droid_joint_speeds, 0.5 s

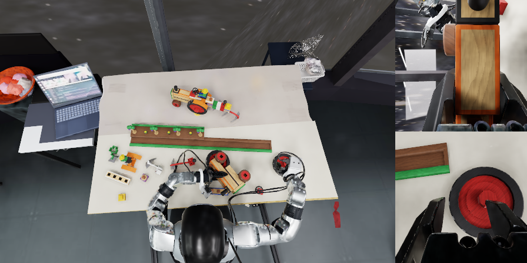R joints -4 -57 -34 0 47 68 15, 274 -393 76, 69 -10 -71, -20 -98 -6, 47. L joints -35 25 -34 1 41 -46 -28, 222 -104 115, 3 -98 -17, -11 17 -98, 31. Camera 77 4 1031, 37 1 -93, -3 -100 -2

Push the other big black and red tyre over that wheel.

[0.06, 0.02, -0.02, 0.01, -0.04, -0.03, -0.03, 0.44, 0.05, 0.01, 0.01, 0.02, 0.02, -0.06, 0.09, 0.79]
